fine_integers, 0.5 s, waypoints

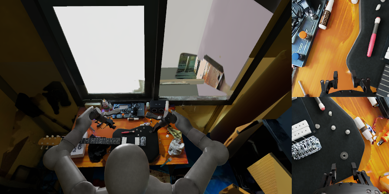R 514 -128 104, 17 43 -89, 93 -37 0, 33. L 566 206 109, 22 -38 -90, -92 -39 -6, 30. Camera -115 -46 1165, 69 -2 -73, -3 -100 0
51352,-12764,10394,-23368,-15771,-5696,3297,56609,20556,10928,23943,-16046,5938,3005

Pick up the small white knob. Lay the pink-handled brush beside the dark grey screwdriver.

50784,-24858,6891,-26449,-13051,-4786,3782,52196,8939,11116,21088,-19668,3728,2838
